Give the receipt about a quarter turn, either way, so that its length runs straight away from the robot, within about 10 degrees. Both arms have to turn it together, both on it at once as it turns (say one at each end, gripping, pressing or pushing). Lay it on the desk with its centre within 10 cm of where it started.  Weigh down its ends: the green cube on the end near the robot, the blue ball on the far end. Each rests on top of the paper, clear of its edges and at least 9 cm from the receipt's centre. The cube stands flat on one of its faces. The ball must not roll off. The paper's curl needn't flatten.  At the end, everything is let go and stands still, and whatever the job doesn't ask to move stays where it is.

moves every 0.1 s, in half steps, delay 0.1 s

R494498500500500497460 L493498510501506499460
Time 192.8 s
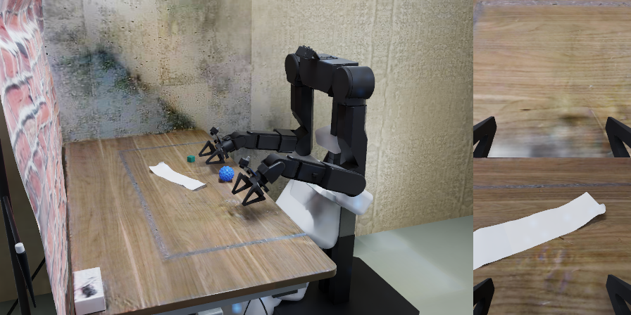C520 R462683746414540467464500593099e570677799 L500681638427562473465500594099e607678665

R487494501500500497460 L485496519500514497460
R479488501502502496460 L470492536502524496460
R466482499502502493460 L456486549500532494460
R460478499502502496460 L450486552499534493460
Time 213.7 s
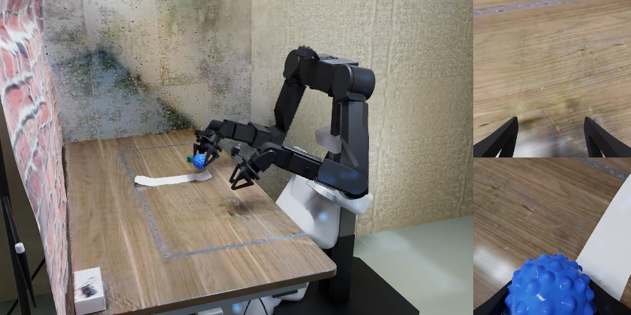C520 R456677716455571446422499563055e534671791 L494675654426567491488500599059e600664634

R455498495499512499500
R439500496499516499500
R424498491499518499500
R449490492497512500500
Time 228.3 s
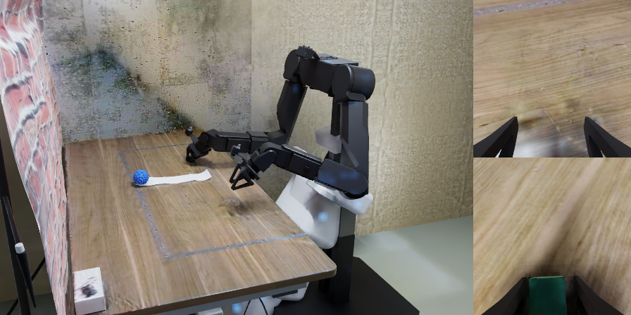C520 R445696780447574541560500580038e539675780 L494675654426567491488500599059e600664634

R501502499500500500492
R501502499500500500492
R501502499499500501492
R501502499499500499492
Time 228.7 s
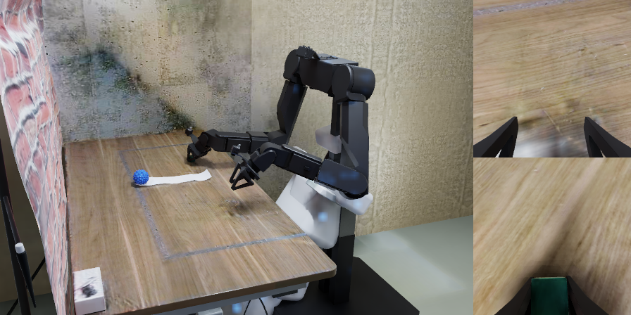C520 R444696780446573541560500580026e539675780 L494675654426567491488500599059e600664634

R503500497499500499492
R500498500499500501495
R500500500499500501495
R503480492500500500506
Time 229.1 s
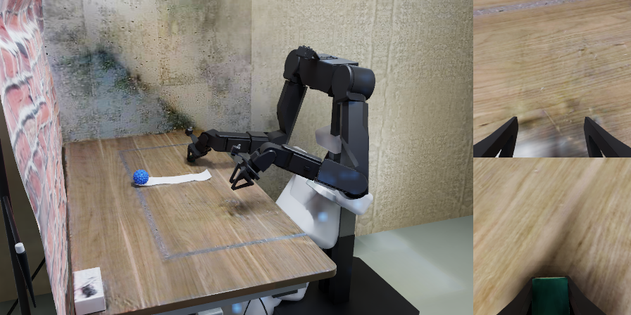C520 R445696780446574541560500580026e539675780 L494675654426567491488500599059e600664634

R505462482
R506436456501488504500
R508416432500476506500
R510426423498468507500
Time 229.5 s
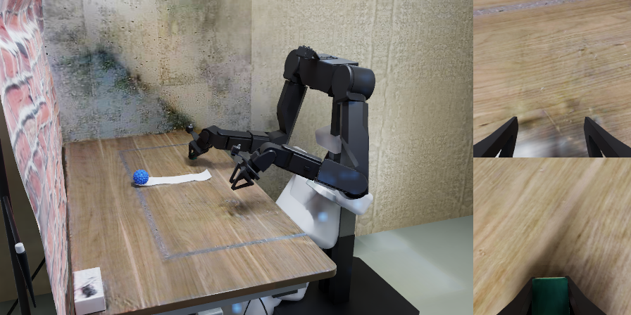C520 R447688773446576537555498584026e539675779 L494675654426567491488500599059e600664634

R511444430497464508500
R511472459500478506500
R515484467501478504500
R515486451501470501500
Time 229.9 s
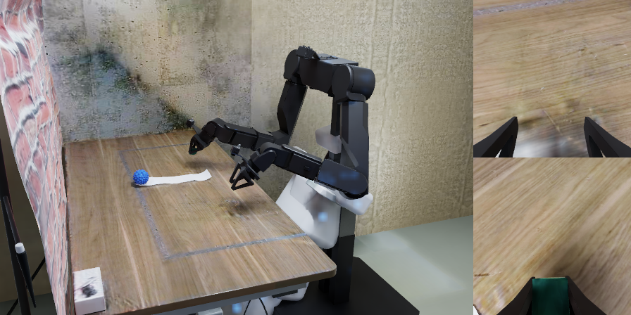C520 R448681761438574524537501593026e540675779 L494675654426567491488500599059e600664634

R518484443503464503500
R516488444501464504500
R517494451503464503500
R516496458504464504500
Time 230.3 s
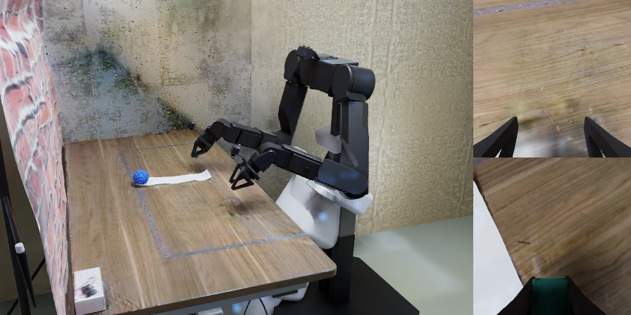C520 R452680746435575505511503599026e542675781 L494675654426567491488500599059e600664634

R513500461504466504500
R514504465506470503500e506500521
R508504479504480504500e505500514
R508504485501484501500
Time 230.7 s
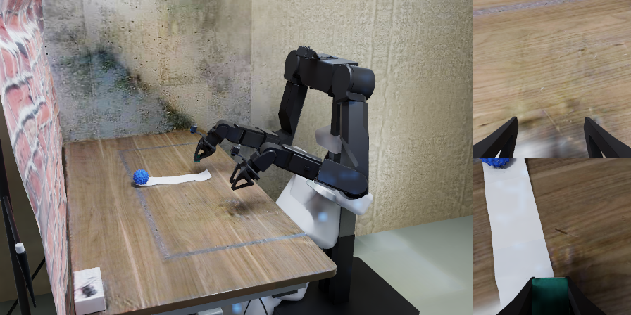C520 R454681737433574492491502600026e543676783 L494675654426567491488500599059e600664634

R509506483503482500500
R506504489504484504500
R504506496504488504500
R506508497504490502500
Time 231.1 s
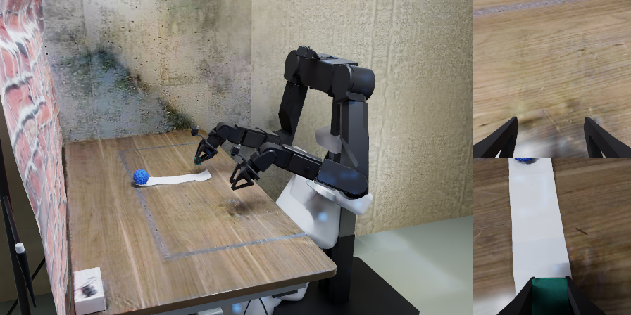C520 R456682732434574485480502598026e543676784 L494675654426567491488500599059e600664634

R503506503504492502500
R501506504504492502500
R501508504504492502500
R503510500504492502500
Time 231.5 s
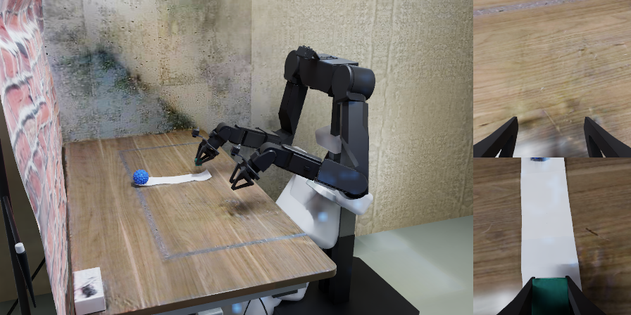C520 R456682729435573481474502597026e543675785 L494675654426567491488500599059e600664634

R503512503504492499500
R501510510504496499500
R499508517506500500500
R498508515
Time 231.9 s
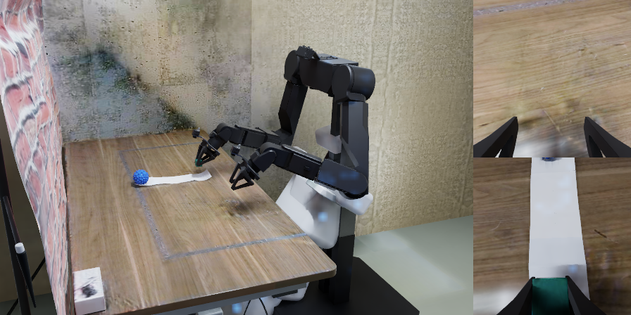C520 R457682728435573478471503596026e543675786 L494675654426567491488500599059e600664634

R499508514
R498508515
R500508511
R501506504
R501504501
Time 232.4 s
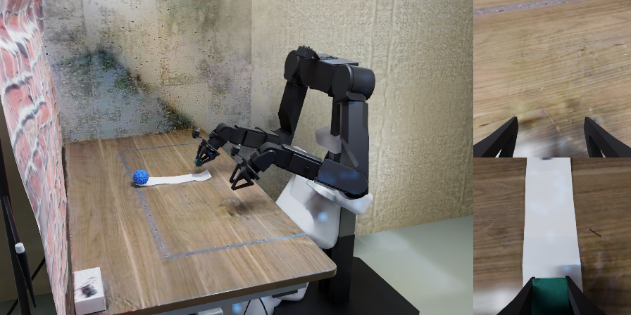C520 R457683729435573480471501596026e542675787 L494675654426567491488500599059e600664634

hold
hold
hold
hold
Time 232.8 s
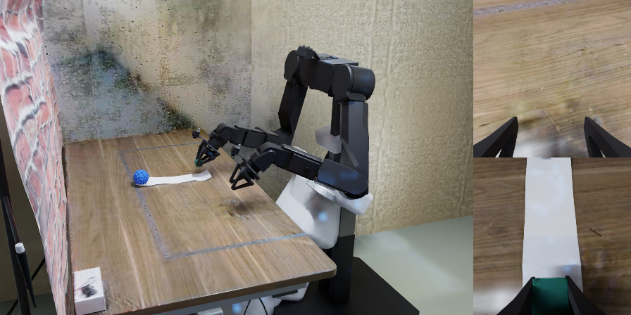C520 R457683729435574480471501596026e543675787 L494675654426567491488500599059e600664634

hold
R501516501
R501530501
R503540503
R503536500
R500526500
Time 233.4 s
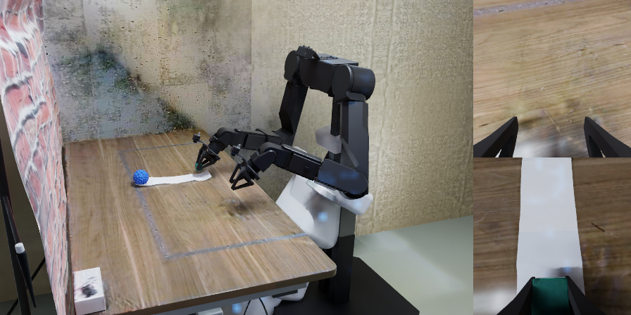C520 R457689730435573480471500596026e544676788 L494675654426567491488500599059e600664634

R501520499
R501518499
R500514497
R501514499
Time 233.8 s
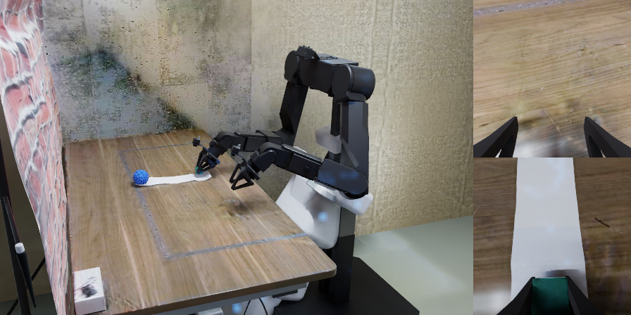C520 R457692730435574481471500596026e545676788 L494675654426567491488500599059e600664634

R500514497
R503514497
R503508497
R502502496
